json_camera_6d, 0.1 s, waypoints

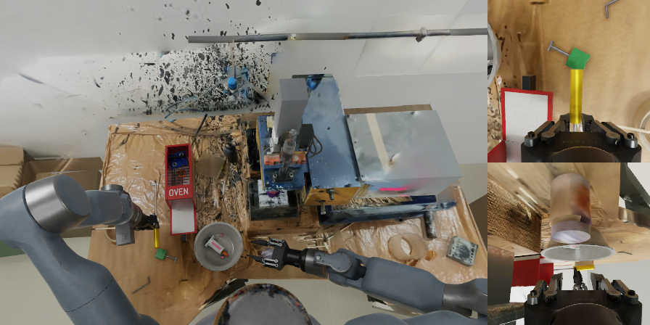R 25 282 1064, -89 -6 46, -30 84 -46, 42. L -310 230 1151, 15 36 92, -98 21 8, 18. Camera 1187, 1 -47 -88
{"right": {"position": [0.025, 0.282, 1.064], "rotation": [0.353, 0.541, 0.763, -0.295, 0.838, -0.458], "gripper": 0.042}, "left": {"position": [-0.310, 0.230, 1.151], "rotation": [0.163, 0.908, -0.385, -0.975, 0.208, 0.078], "gripper": 0.018}}

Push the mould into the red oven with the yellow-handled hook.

{"right": {"position": [0.026, 0.282, 1.065], "rotation": [0.354, 0.540, 0.763, -0.295, 0.839, -0.457], "gripper": 0.042}, "left": {"position": [-0.322, 0.216, 1.172], "rotation": [0.105, 0.914, -0.392, -0.991, 0.127, 0.030], "gripper": 0.000}}
